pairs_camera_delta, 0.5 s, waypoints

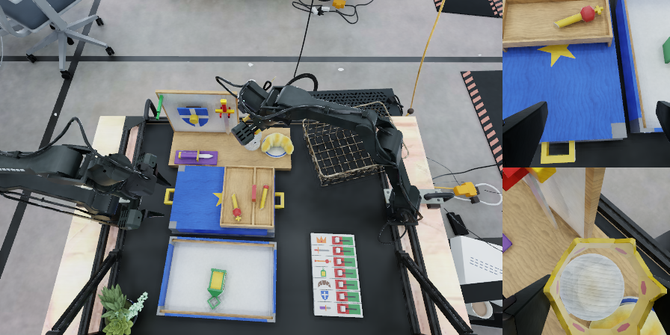R 5 -139 908, -34 3 94, 73 -62 28, 66. L -233 84 738, 64 37 68, -9 91 -41, 78. Camera 910, 0 -42 -91

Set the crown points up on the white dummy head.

R: position x=-2 y=+5 z=+5 rotation rx=-0.5 ry=-0.1 rz=-0.6 grip=-10 | L: position x=+0 y=+0 z=+0 grip=+1
